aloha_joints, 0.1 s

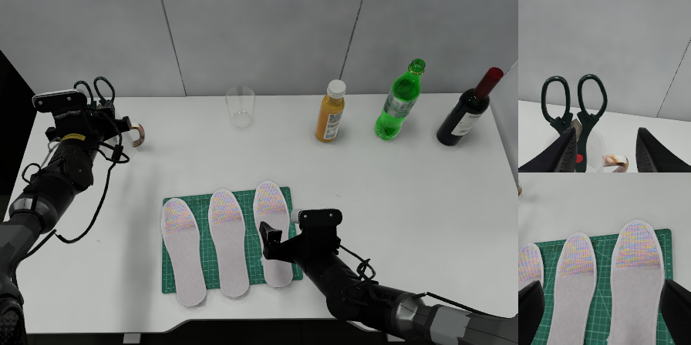R joints 60 93 -37 64 -24 -20, 275 -23 147, 71 43 -56, 24 -90 -37, 78. L joints 2 91 -55 -27 -9 21, 472 334 243, 90 10 -43, 13 -99 6, 40. Camera 21 17 855, 46 1 -89, 1 -100 -1
[0.032, 1.581, -0.957, -0.477, -0.153, 0.367, 0.39, 1.041, 1.615, -0.641, 1.122, -0.426, -0.352, 0.77]

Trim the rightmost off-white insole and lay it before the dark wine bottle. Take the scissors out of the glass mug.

[0.038, 1.703, -1.000, -0.501, -0.261, 0.382, 0.38, 1.145, 1.743, -0.663, 1.232, -0.579, -0.382, 0.76]
